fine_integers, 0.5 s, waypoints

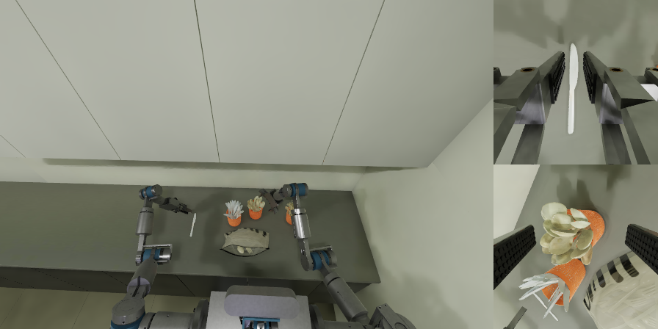R 648 -45 177, 36 24 -90, -68 -59 -43, 92. L 632 445 72, 24 -39 -89, 7 -91 41, 21. Camera -41 18 1283, 67 4 -74, 5 -100 -1
64846,-4507,17656,-24880,11576,-3271,9215,63243,44518,7156,27041,1671,3041,2066

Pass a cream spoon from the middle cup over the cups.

65105,-4573,17105,-24804,11700,-3137,8039,63250,44524,7155,27043,1668,3045,2216
